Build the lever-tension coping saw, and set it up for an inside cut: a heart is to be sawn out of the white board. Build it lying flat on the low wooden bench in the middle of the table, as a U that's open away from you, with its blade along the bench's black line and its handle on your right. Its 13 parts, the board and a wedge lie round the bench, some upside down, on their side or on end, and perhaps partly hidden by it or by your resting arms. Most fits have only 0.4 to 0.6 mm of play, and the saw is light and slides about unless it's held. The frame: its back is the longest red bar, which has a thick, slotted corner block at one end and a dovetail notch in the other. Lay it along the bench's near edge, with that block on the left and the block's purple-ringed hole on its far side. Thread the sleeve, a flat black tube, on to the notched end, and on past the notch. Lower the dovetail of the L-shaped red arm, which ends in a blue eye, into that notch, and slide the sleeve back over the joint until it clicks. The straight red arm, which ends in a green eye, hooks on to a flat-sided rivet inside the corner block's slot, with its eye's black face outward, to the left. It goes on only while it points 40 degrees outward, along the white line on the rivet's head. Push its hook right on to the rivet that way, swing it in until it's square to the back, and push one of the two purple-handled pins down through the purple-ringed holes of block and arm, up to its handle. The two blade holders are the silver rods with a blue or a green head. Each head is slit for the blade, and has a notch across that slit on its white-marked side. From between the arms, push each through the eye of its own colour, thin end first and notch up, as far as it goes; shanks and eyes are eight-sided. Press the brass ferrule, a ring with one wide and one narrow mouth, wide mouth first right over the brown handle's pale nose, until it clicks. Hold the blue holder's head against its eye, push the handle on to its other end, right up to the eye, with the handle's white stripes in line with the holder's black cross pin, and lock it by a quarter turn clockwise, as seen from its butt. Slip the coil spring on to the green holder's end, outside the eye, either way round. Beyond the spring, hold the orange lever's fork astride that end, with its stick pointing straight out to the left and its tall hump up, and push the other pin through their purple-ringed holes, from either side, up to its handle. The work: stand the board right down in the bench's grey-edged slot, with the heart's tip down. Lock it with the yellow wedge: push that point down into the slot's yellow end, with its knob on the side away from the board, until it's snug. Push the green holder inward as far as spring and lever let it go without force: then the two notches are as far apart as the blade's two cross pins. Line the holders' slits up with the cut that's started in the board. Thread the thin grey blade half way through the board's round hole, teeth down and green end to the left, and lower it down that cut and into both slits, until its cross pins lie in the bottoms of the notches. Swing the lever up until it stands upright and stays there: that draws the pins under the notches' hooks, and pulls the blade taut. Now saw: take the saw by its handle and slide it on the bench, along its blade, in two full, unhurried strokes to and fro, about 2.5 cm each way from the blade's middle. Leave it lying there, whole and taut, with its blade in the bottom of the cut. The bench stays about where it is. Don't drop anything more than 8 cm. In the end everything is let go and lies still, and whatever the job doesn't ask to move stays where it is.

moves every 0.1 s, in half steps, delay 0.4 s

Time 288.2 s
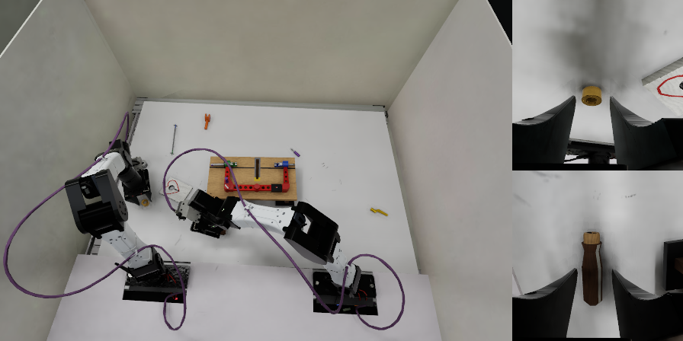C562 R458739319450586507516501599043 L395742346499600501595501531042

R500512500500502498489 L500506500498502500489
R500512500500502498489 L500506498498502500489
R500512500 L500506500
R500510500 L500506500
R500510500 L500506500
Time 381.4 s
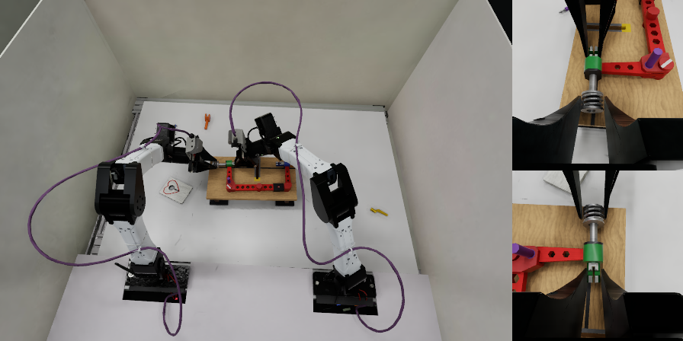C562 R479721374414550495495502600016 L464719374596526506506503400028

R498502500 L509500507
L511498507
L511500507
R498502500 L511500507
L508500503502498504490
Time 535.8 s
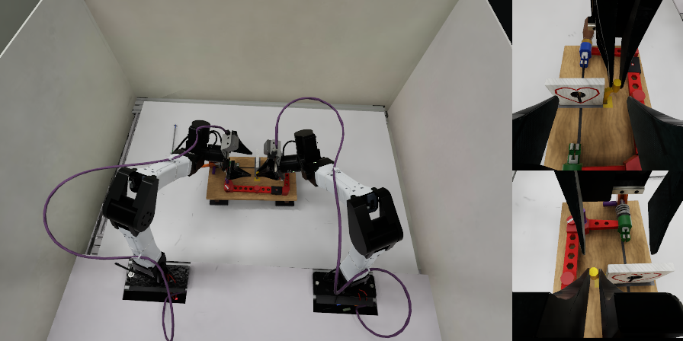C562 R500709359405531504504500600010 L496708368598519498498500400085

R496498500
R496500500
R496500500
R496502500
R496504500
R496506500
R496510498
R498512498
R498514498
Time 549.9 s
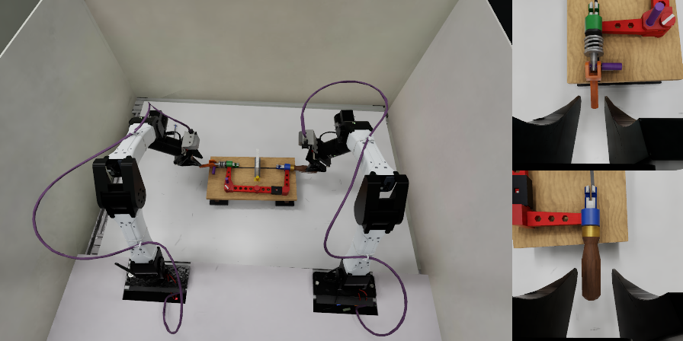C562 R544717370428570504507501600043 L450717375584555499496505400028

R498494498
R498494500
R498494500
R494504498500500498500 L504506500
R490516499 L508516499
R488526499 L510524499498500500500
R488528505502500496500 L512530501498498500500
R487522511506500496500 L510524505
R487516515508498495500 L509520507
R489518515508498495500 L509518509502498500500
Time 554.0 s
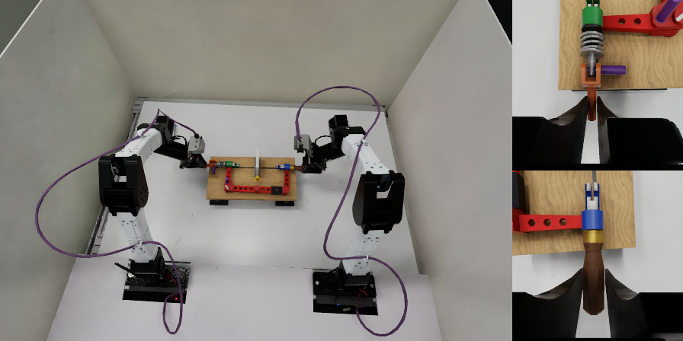C562 R542722370429570504508502600026 L454725375584554499497502400010

R493500509 L504494494504500524491
R493498511500494500490 L499496492502498524491
R491498511500494500490 L499496490502498524491
R491500513500494500490 L499496490501498520491
R489500513500494502490 L499496488501498514491
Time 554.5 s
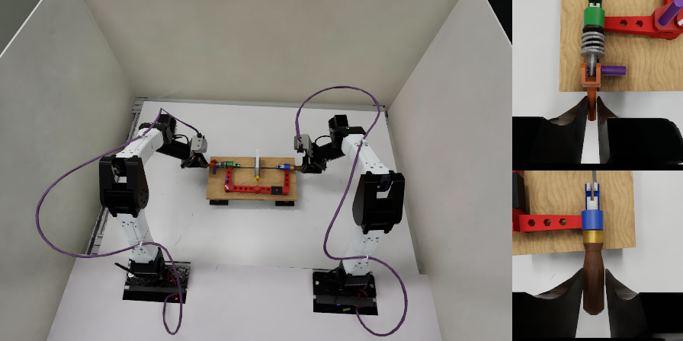C562 R542722370429571504508502600026 L455724375581559499498502400010

R489500515500494504490 L497496486499496510491
R487500515500494504490 L499496486499498508491
R487500515500494504490 L499496486499498508491
R487500517500494504490 L499496486499498508491
R487500517502494504490 L499496486499500508491
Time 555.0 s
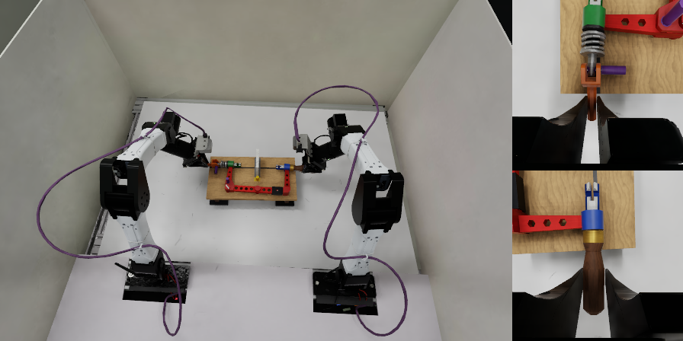C562 R541722370431572503506502600026 L455724375577564501499503400010

R487500515502494504490 L499496486499500508491
R487500515504494504490 L499496486500500506491
R487500515504494504490 L499496486498500506491
R487500515504496504490 L499496486498500506491
R487500513504496504490 L499496488
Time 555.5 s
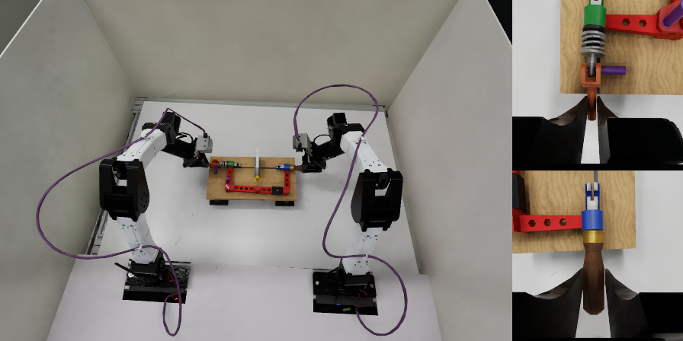C562 R541722370431572501505504600026 L455724375576564502500503400010

R489500511504498504490 L499496490
R489500511504498504490 L499496490
R489500511504498504490 L499496490
R489500511504498504490 L499496490
R489498511504498504490 L499498490
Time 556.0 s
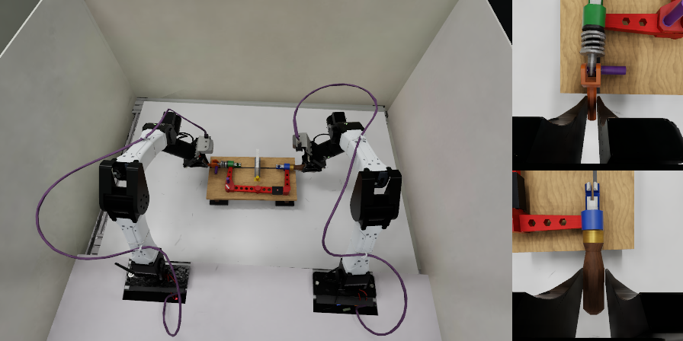C562 R541722370431572500504504600026 L455724375575566502500504400010

R489498509504498504490 L499498490
R489500509504498504490 L499498492
R489498509 L499498492
R489498509 L499498492
R488498507 L500498494
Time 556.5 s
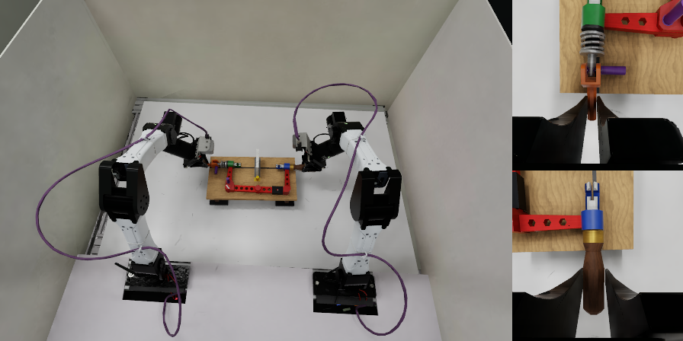C562 R541722371431572500504504600026 L455724375574567503499505400010

R488500507 L500498494
R490500507 L500498496
R492498505
R492500505
R492498505
R492500505
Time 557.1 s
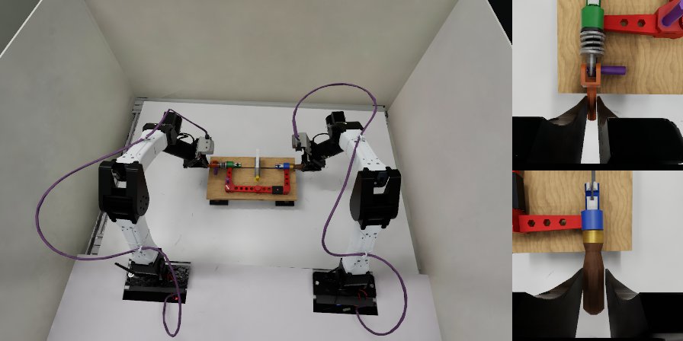C562 R541722371431572500503503600026 L455724374574567502499504400010

R492498505
R492498505
R492498505
R492498505 L500498504
R492500505 L500498506
R492498505 L501498508
R492500503 L501498508
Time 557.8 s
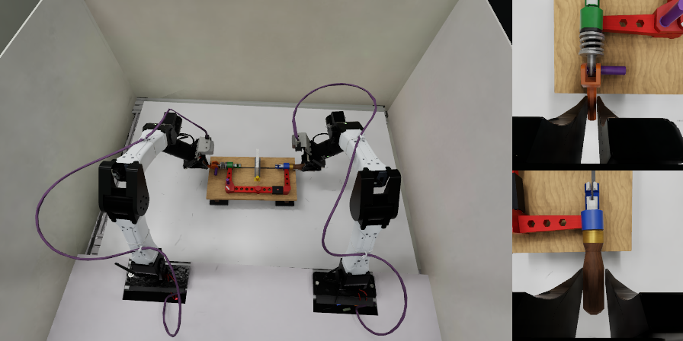C562 R541722371431572500503502600026 L455724373574567501499502400010

R492498505 L501498508
R492500505 L503496510
R492500503 L505496510
R492500505 L505496512
R492498505 L507496512
R492498505 L507494514
R492498505 L507494514
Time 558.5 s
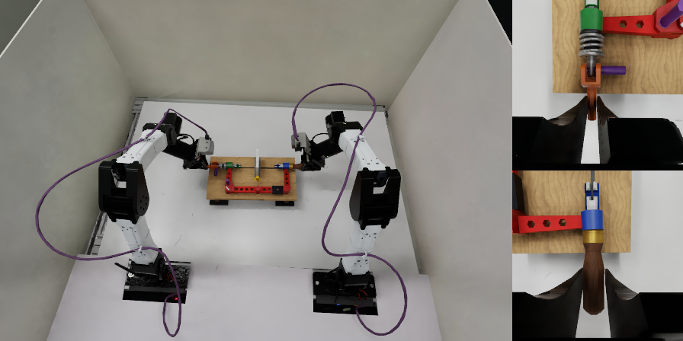C562 R541722372431572501502501600026 L455724373574567500499501400010

R492498503 L507496514
R492498503 L507494514506502500491
R492498503 L507494514506502500491
R492498503 L507496514506502500491
R492498503 L505496514
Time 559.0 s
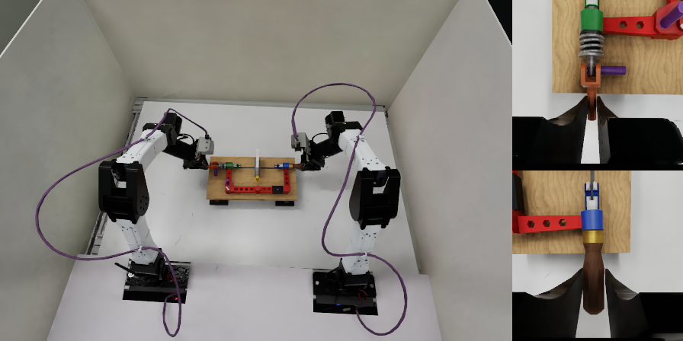C562 R540722372431572501502501600026 L455724373574567500500501400010

R496498500496504504490 L499498512
R496498500496504504490 L499498512
R496498500496504504490 L499498510
R496498500496502504490 L499498510
R496498500 L499500508
R496498500 L498500506
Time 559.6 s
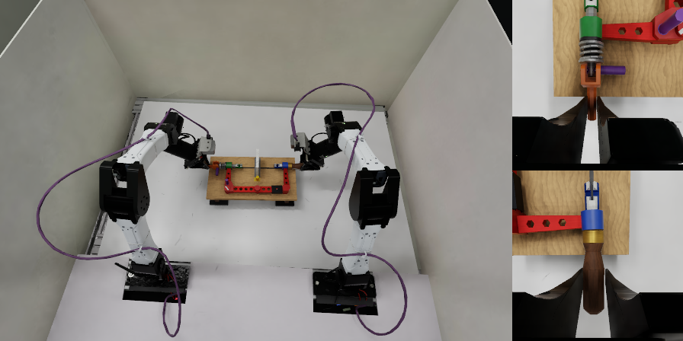C562 R540722372431572501502501600026 L456723373574567500499501400010

R496498500 L498500504
R496498500
R496498500
R496498500
hold
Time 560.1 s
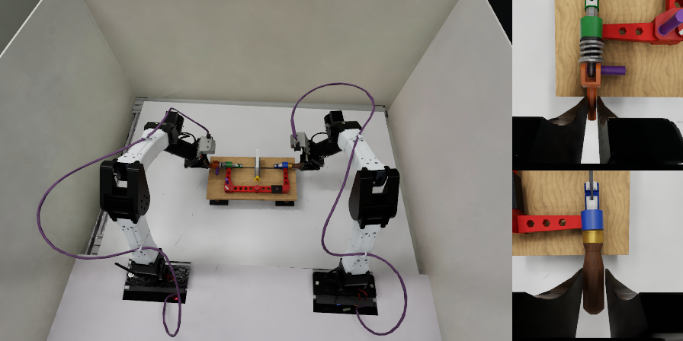C562 R540722372431572501502501600026 L456723374574567501499502400010

R496498498 L498500500
R496498498 L496500500
R496498498 L494500498
R496498498 L494500498
R498498498 L496500496
R498498498 L496500496
R498498498 L496500496
R498498498 L496500496
R498498498 L498500496
R498498498 L498500496
R498498498 L498500496
R498498498 L498500496
L498500494
L500500494
R500496498 L500500494
R500496496 L500500494
R500496496 L502500494
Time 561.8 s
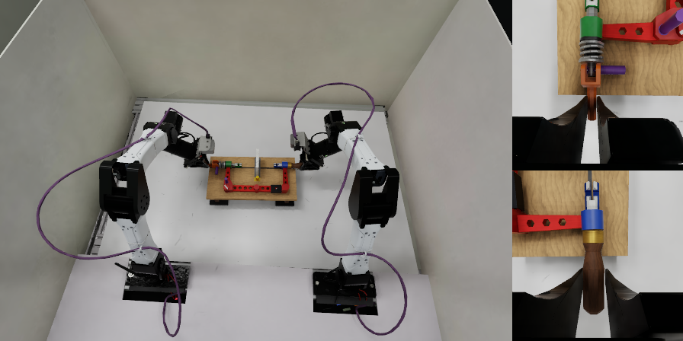C562 R540722373430571501502501600026 L456723374574567501499503400010

R500496496 L502500496
R500496496 L502500496
R500498496 L502500496
R502498496 L500500496
R502498496 L500500496
R504498496 L500500496
R504498496 L498500494
R504498496 L498498494
R506498496 L496498494
R506498496 L496498496
R506498496 L496498496
R506498496 L498498496
R504498496 L498498496
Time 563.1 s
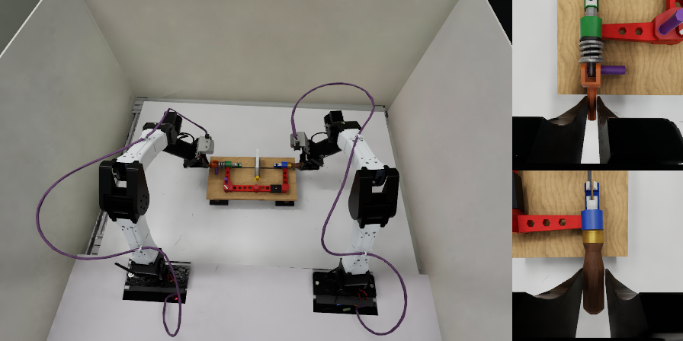C562 R539722373430571501502502600026 L456724374575567501499503400010

R504498498 L498498496
L498498496
L498498496
L498498496
L498498496
L498500498
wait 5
